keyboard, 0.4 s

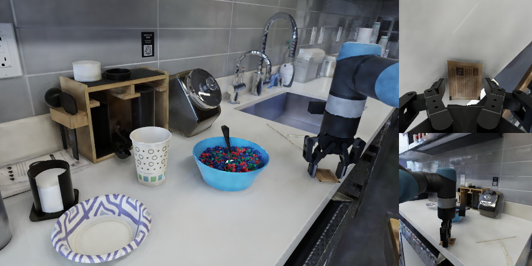R 333 340 574, 0 100 -1, 100 0 2, 59. Camera 356, 2 40 91, 100 -6 0

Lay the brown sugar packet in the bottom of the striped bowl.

> r1 x11
